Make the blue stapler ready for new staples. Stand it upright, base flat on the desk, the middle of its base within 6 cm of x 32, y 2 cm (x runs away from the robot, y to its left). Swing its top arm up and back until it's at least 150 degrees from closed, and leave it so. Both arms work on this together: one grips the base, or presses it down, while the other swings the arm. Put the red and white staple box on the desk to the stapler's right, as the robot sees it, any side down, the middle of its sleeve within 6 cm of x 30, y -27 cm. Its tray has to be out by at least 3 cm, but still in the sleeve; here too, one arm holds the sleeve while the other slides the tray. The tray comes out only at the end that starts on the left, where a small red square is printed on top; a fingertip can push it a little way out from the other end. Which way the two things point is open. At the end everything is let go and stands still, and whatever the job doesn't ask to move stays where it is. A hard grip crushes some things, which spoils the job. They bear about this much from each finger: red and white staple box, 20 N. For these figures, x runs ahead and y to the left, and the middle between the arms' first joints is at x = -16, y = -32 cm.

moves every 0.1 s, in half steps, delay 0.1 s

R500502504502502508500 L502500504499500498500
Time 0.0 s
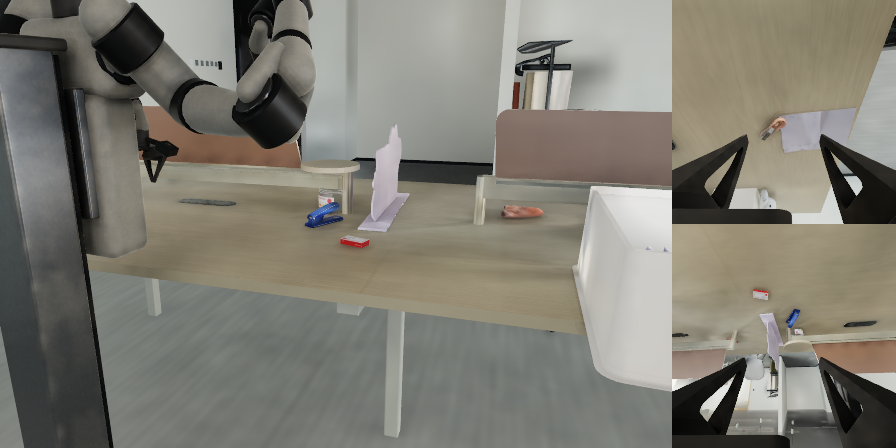C515 R475506523519582554407498536089e481504429 L375558571497600500467499406089e307469540

R499504507504506513500 L505502502497500495500
R502504514508512525500 L508504507495500489500
R504504518511514532500 L505508511494500487500
R507504519513516536500 L502508514496498487500e499484494
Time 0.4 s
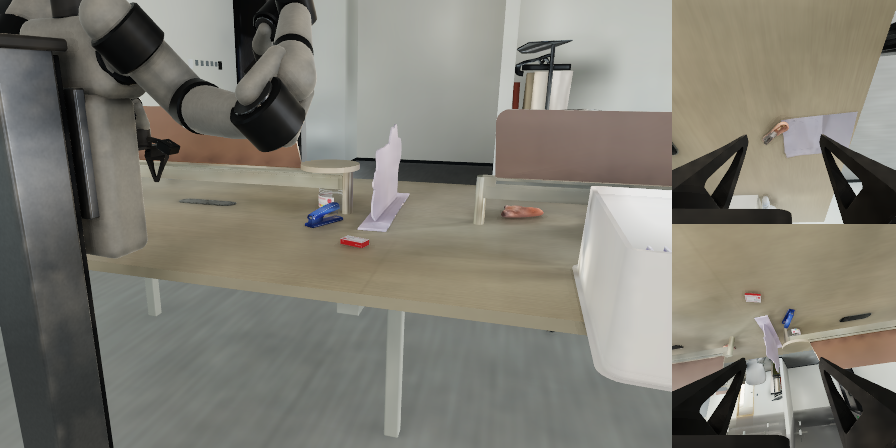C515 R474507526509582557411482541089e480506429 L377558573503600498466500406089e306469540

R507500519515516535500 L505508511494498487500e502484495
R510500520515516535500 L507502514497500488500
R510500522515516535500 L514498520498500486500
R512500521516516534500 L510502515496500487500
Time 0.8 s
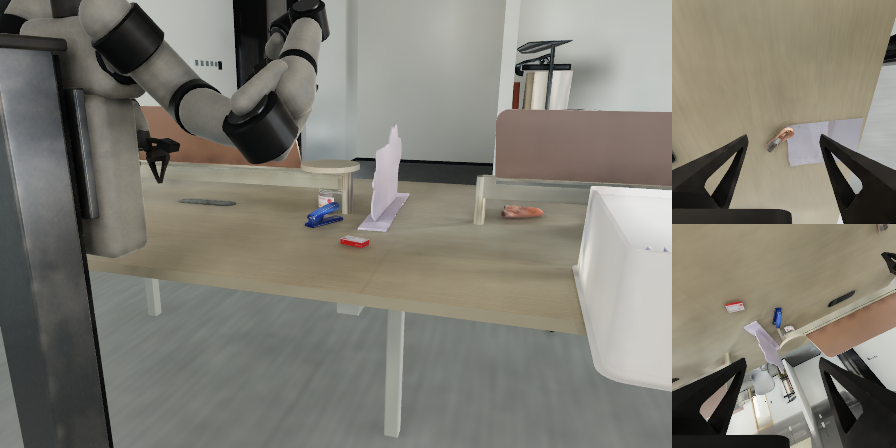C515 R475507531495576564423456547089e477510427 L379559576513599496466500406089e306467539

R510500522516516532500 L503508512494498487500
R512500521516516532500 L507506510494498487500
R512502521516516534500 L506506513494498487500
R514504520516516534500 L508506512495500485500
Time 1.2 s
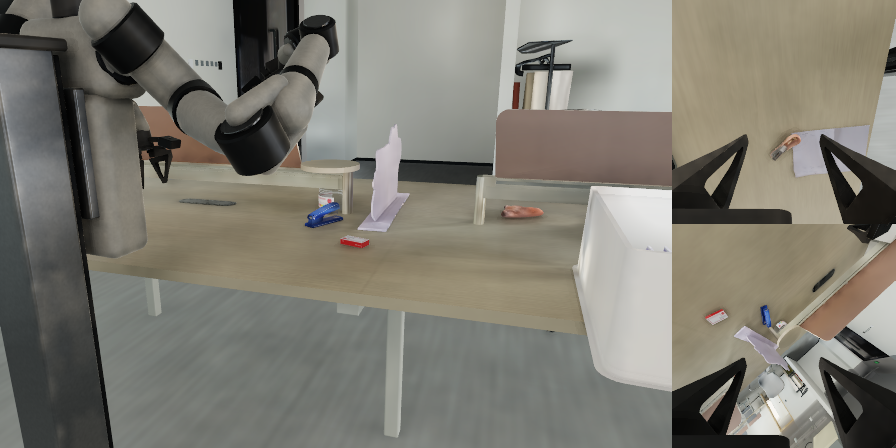C515 R478506536485566574442434547089e474515426 L380560579522597492467500406089e305468539

R516504519516516534500e479538501 L507506514495500485500
R516502519516516532500e478540506 L506508513494498487500
R517496521517516532500 L506506513494498487500
R519490522519516531500 L510506511495500485500
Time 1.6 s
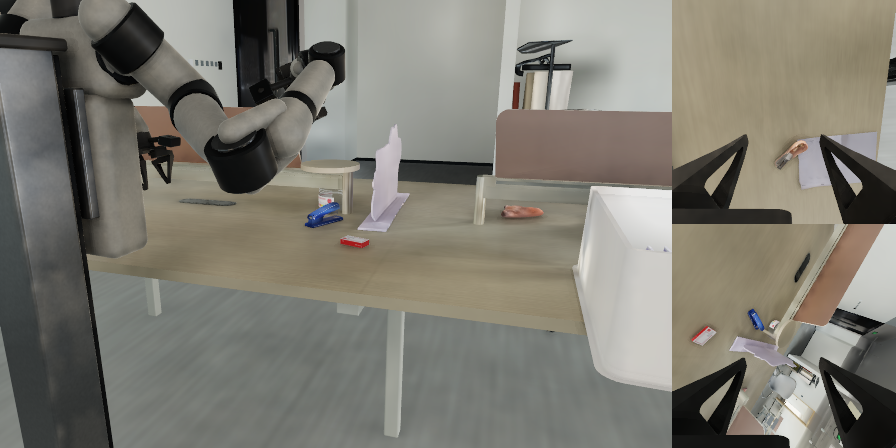C515 R481507540480553583466417545089e470520426 L382561583531594489468500405089e305470539

R519498522518516533500 L510506511495500485500
R518500520517516532500 L508506512494498487500
R520504519517516532500 L511506513494498487500
R520504519517516532500e475534508 L512506512496500487500
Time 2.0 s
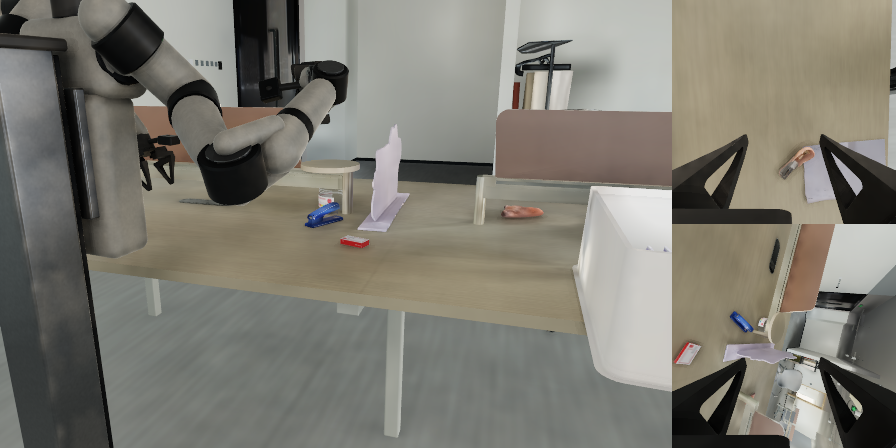C515 R486507544479537591492407536089e467525426 L383562586540591487469501405089e305472540

R522506518517518532500e474536510 L515506508495502485500
R525500519519518531500 L515506508493502486477
R525502519518518529500 L514504511493500486477
R526506521517518532500 L517504507493500486487
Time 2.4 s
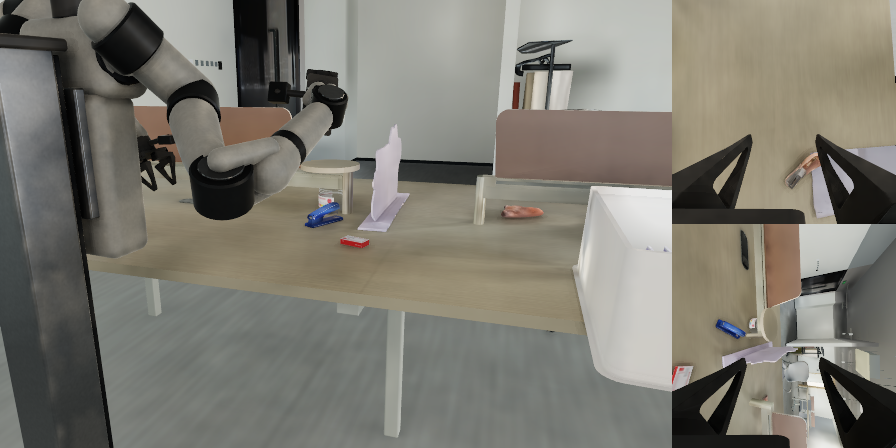C515 R491509548485522596518405524089e463530427 L384562590549586485469501405064e305475541

R525506519517518532500 L516506506493500486500
R525508519517518530477 L515506508492502484500
R525510519517518530477 L515506508492502484500
R526512521517520530488 L515506508493500486500
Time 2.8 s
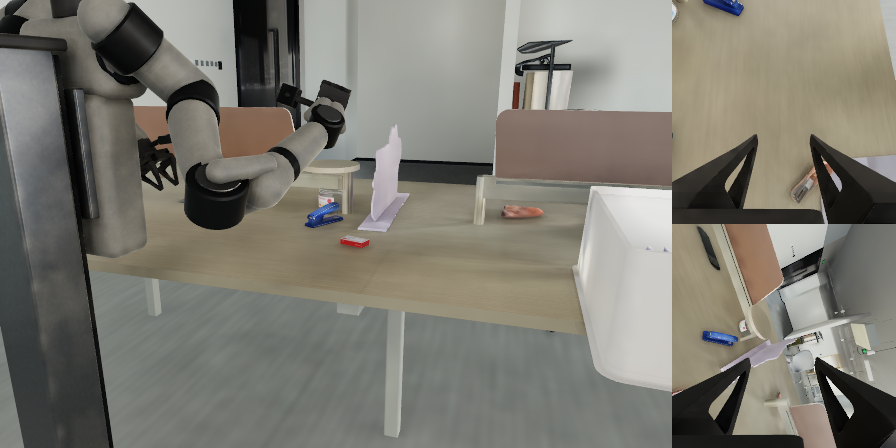C515 R497512552494508599542410510064e460534429 L386563593557580483470501405065e306478542

R526512521515520531500e479528521 L517506507493500486500
R525514519515520531500e480528523 L518504509495502485500
R526514521516520532500 L515504508495502485500
R524520522513520532500 L517504507493502486500
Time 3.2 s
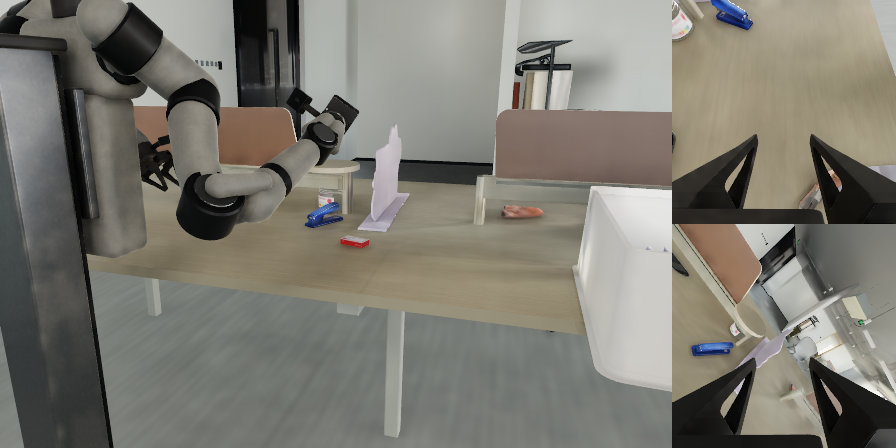C515 R503517556508499600562422494065e457539432 L388564596565574481470502405065e307483544

R525522524513520532500 L515506508493500486500
R523526524511522532500 L518504509492500484500
R521528525511520532500 L517506507492502484500
R521532525508520531500 L515506508495502485500
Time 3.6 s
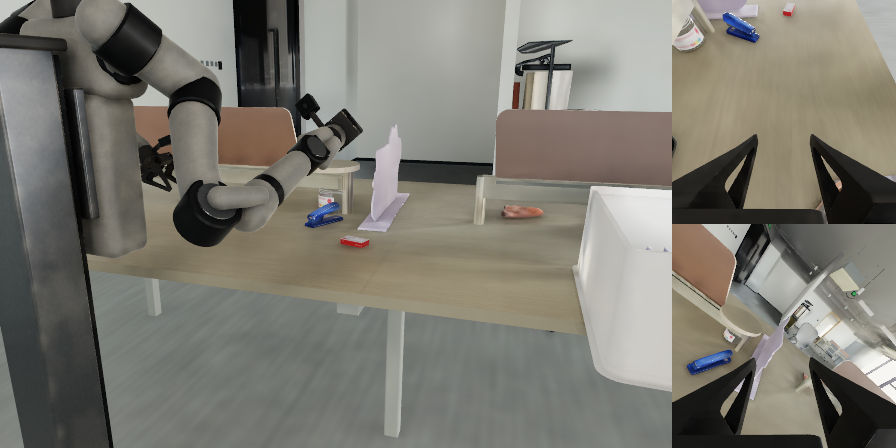C515 R506524561523496597577439480065e454543438 L390565599572566478471501404065e308488545

R520536528507522532500 L517504507495502485500
R513538532506520535500 L517504507493502486500
R509538533506520535500 L518504509492500484500
R507540537503520534500 L518502509494500483500
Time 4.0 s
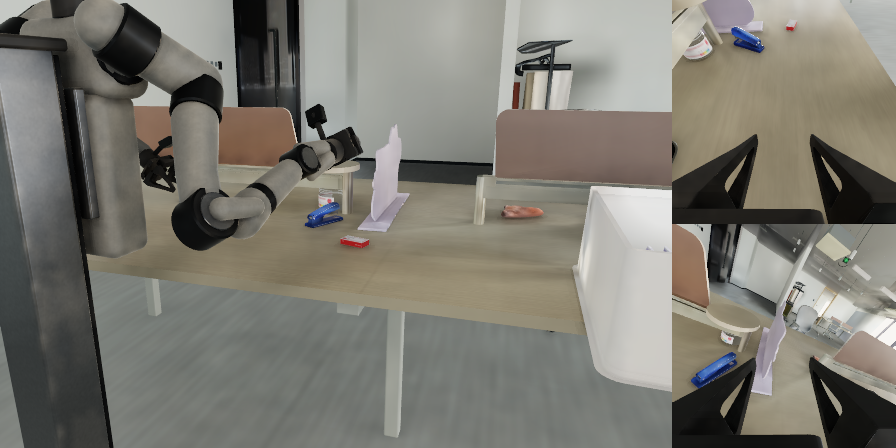C515 R509534566538501593585459466065e451547446 L392566602578559477471501404065e311494546

R499542540499518536500e492514553 L517504507495502485500
R495544545498518537500e492512557 L516504506494502487500
R489544547497516535500 L515502504495502489500
R490522534500510522500 L511500499497502495500
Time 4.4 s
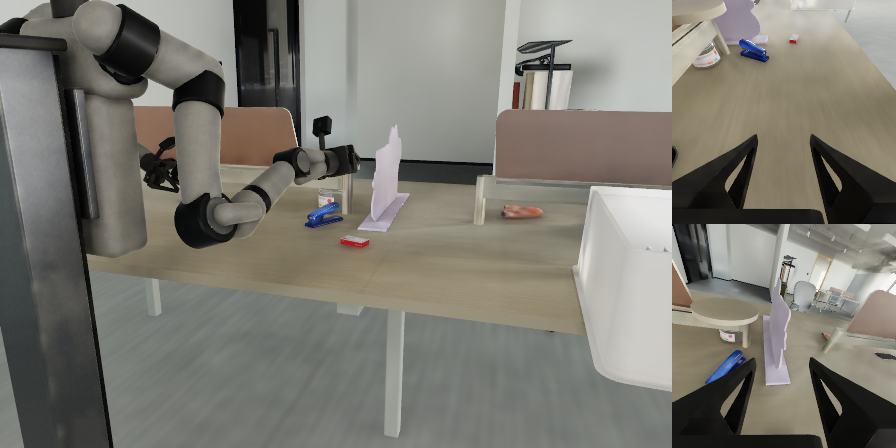C515 R508545574547515587587480456065e449549455 L393567604582552475471500404065e313498547

R487520533497508521500 L509498496
R480532541492510526500 L506496495
R473526542496506524500e464510559 L505498496
R473520540494504520500e461508561 L505498497
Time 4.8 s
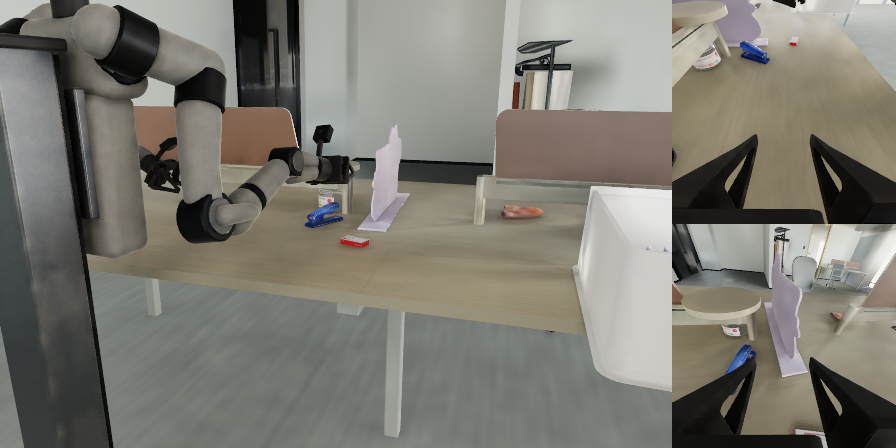C515 R504552581549527583587491452065e445551465 L393567604582551475471500404065e313499547

R470528543488506521500 L504498498
R462526550488504521500 L504498498
R461514548488502517500 L504498498
R464510542486500513500e468492562
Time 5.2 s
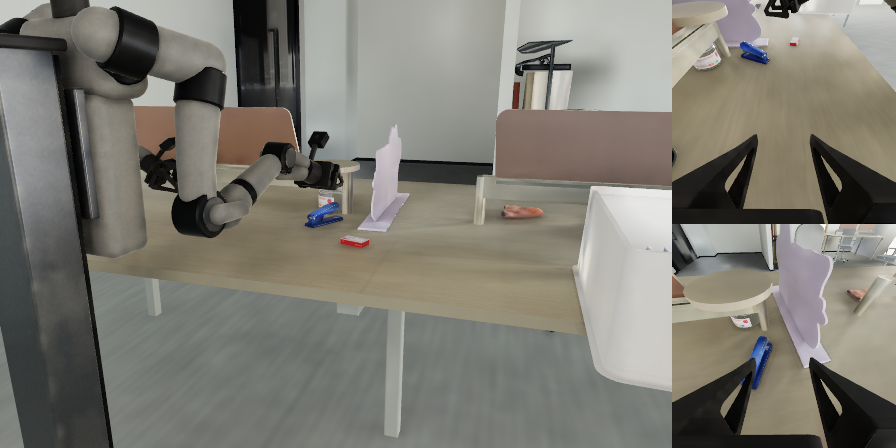C515 R498559588547542578586498449065e440551476 L394567604582551475471500404065e313499547

R464508540488498512500e463492558
R466504536493498512500
R475502527495498507500
R481498520495498504500
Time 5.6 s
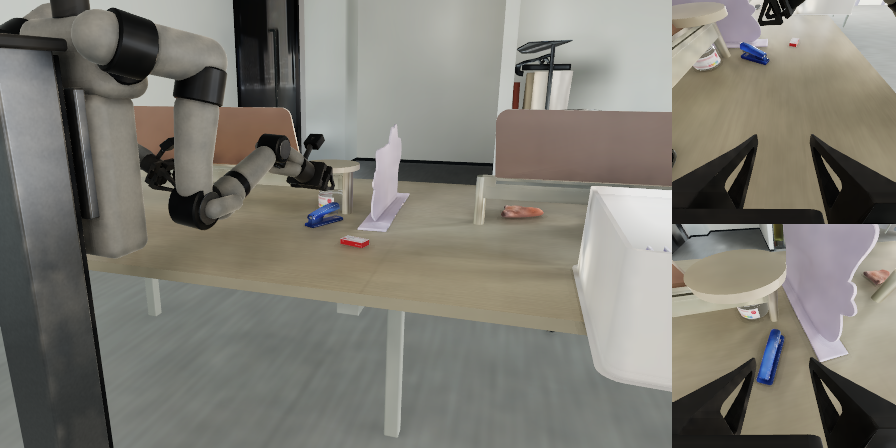C515 R492562594542552574587500450065e435549485 L394567604582551475471500404065e314499547

R484498517495498503500e477494526
R485496516e473494526
R484494517499498503500
R485498514
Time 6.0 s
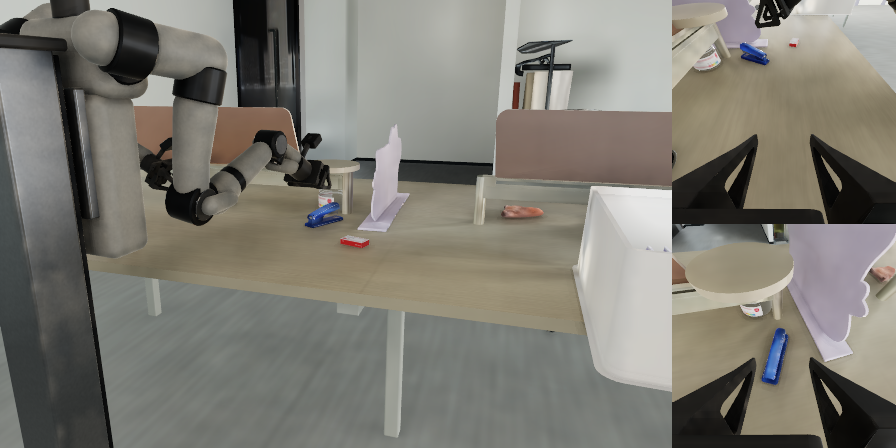C515 R489563596541555573587499451065e433549489 L394566604582551475471500404065e314499547

R489500510496498502500
R490494511
R491492513498498501500e485494519
R494494510e482494518
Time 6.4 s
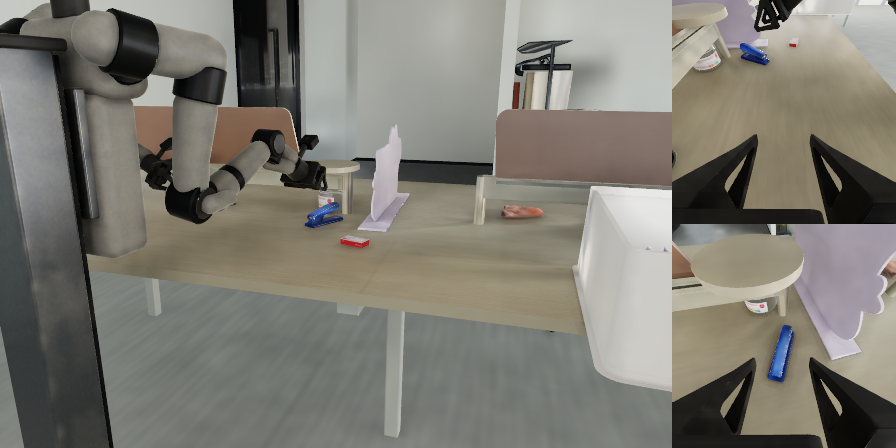C515 R488564597541557571587498451065e432548490 L394566604582551475471500404065e314499547

R491494509
R495496507
R497498504
R497498504
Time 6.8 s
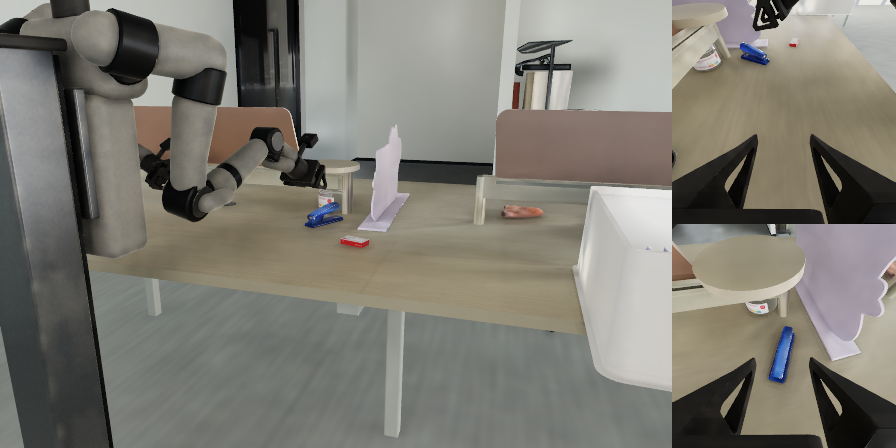C515 R487563598540558571587499451065e430548492 L394566604582551475471500404065e314499547

R497496504
R497496504
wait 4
R510518515500512500500
R520538533500524500500
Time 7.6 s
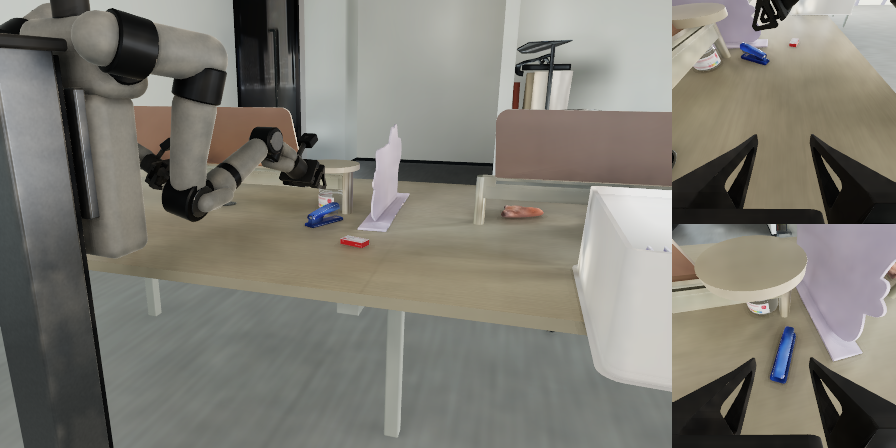C515 R487564599542557571587499450065e429546495 L394566604583551475471500404065e314499547

R524552542499528503500
R527544538501526502500e464460568
R522528532502520499500e470464557
R511526528503512501485
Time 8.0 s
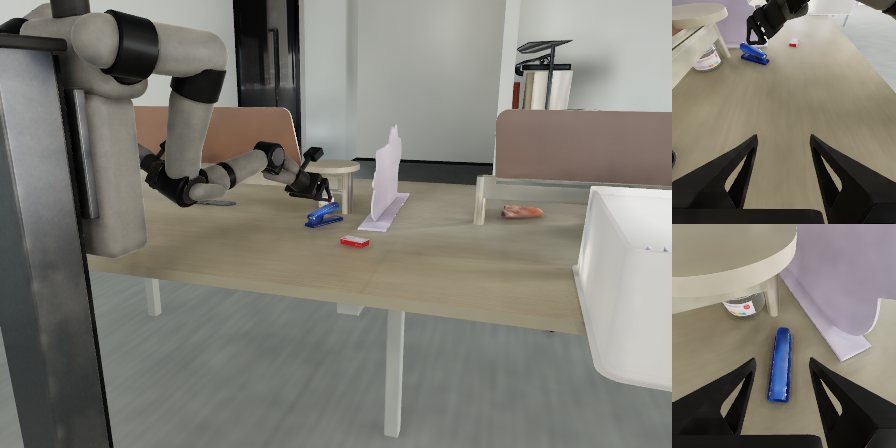C515 R491575605553559562577499436065e424541504 L394566604583551475471500404065e314499547

R512524521503506501485
R517524512500506500491
R513520509
R509512514502504499500
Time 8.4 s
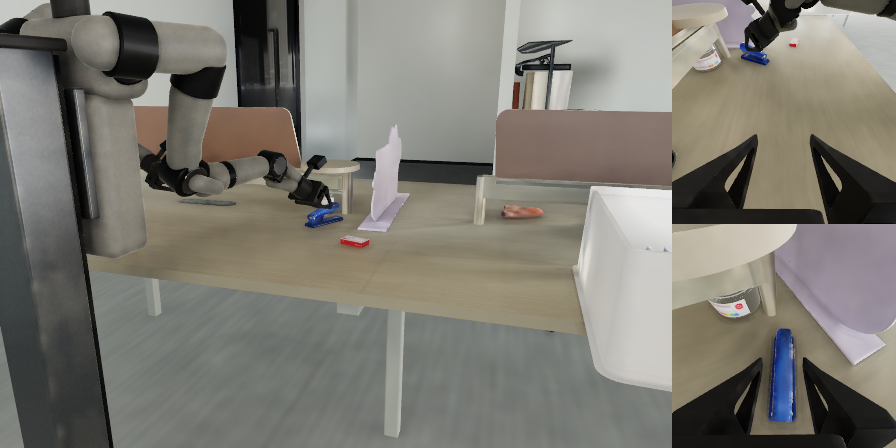C515 R493581608554559560575499434049e424537509 L394566604583551475471500404065e314499547

R510508511e498484519
R507506505e494486516
R504506505
R503506507
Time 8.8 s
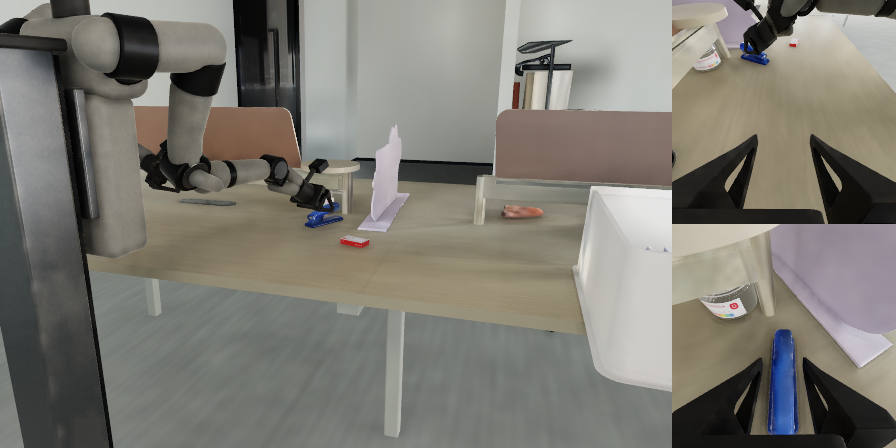C515 R494582610555558560574499433049e424535512 L394566604583551475471500404065e314499547

R507508505
R509508505
R508506503
R506502499500502500460
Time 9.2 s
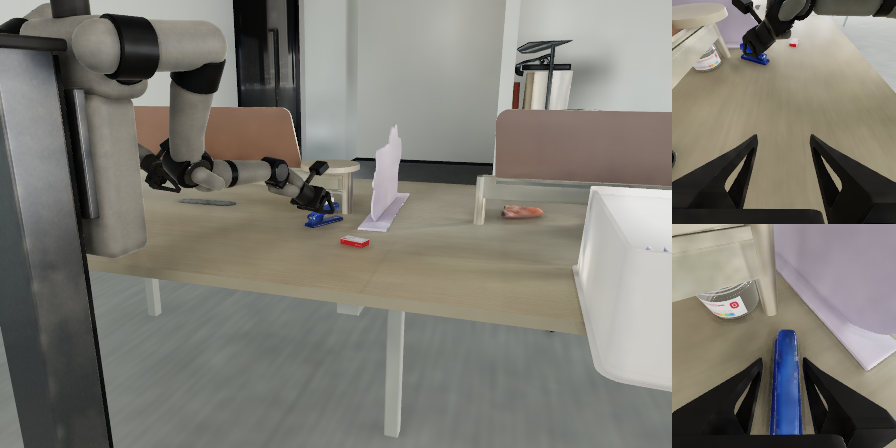C515 R494584611555558560574499433049e425534513 L394566604582551475471500404065e314499547

R505500497500502500460
R505500497500502500465
R505500497500502500478
R505500497500502500478
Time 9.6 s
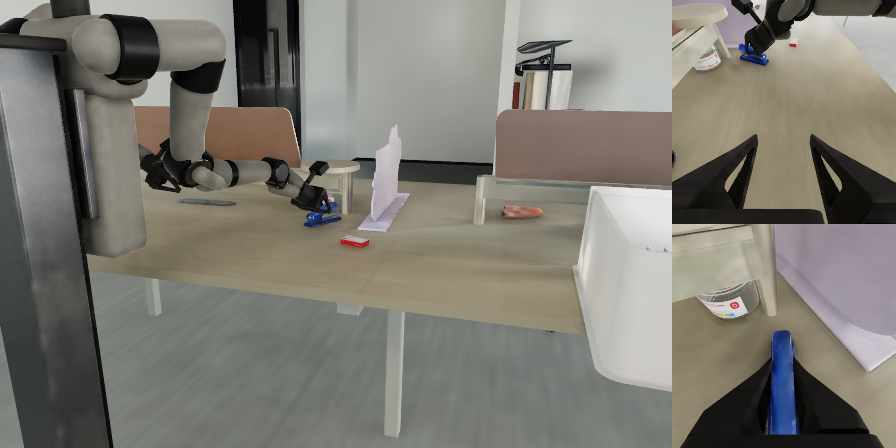C515 R494584611555558560574499433023e425534513 L394566604582551475471500404065e314499547

R505500497500502500478
R504500498
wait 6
R492482493500494500490
R481462485500488500490
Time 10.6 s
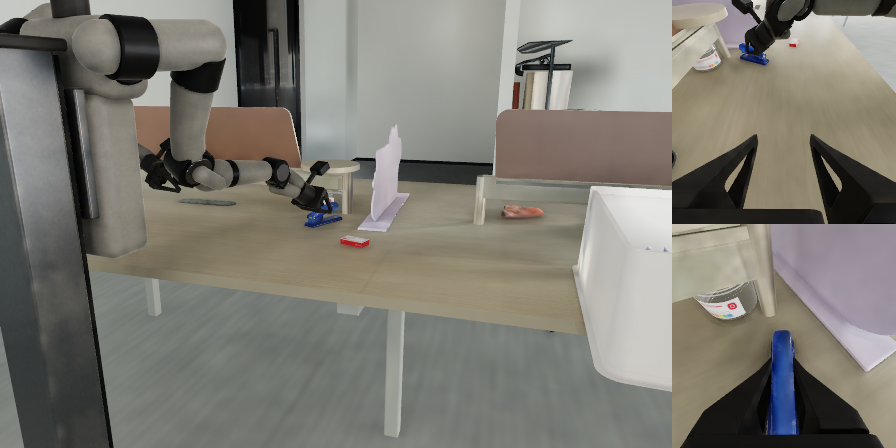C515 R495583610555558560574500433023e425536511 L394566604582551475471500404065e314499547

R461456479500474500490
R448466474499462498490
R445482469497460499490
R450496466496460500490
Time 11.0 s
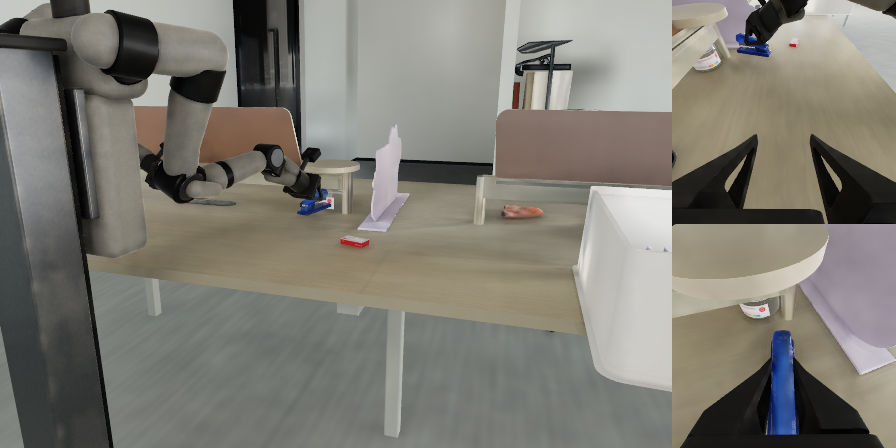C515 R486573608540557572587501451023e424543502 L394566604582551475471500404065e314499547

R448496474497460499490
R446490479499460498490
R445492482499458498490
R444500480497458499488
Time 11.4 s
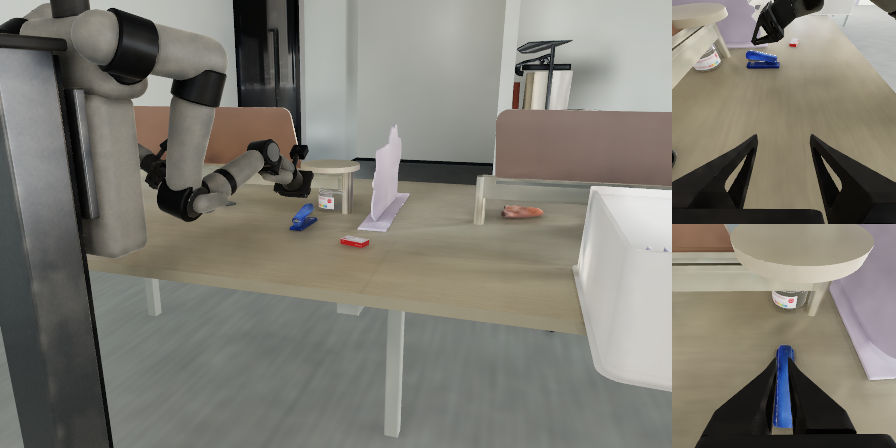C515 R476570605519556580598499478000e430548490 L394566604583551475471500404065e314499547

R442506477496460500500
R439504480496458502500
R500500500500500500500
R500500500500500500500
